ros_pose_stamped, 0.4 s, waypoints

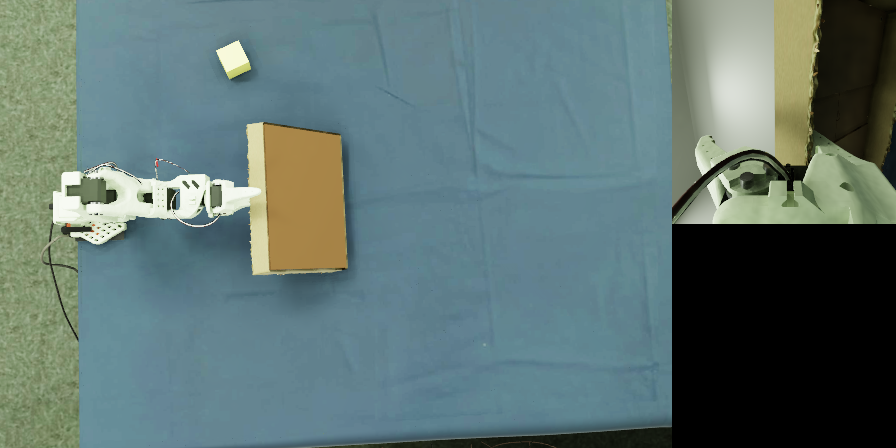R 267 -1 135, 100 0 7, 7 -1 -100, 68. Camera 334 -131 1209, 3 8 -100, 100 -3 3
pose: {position: {x: 0.2670, y: -0.0011, z: 0.1350}, orientation: {x: -0.483, y: 0.480, z: -0.522, w: 0.514}}
gripper: {position: 0.0677}

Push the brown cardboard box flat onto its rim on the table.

pose: {position: {x: 0.2556, y: -0.0018, z: 0.0984}, orientation: {x: -0.554, y: 0.551, z: -0.444, w: 0.438}}
gripper: {position: 0.1018}
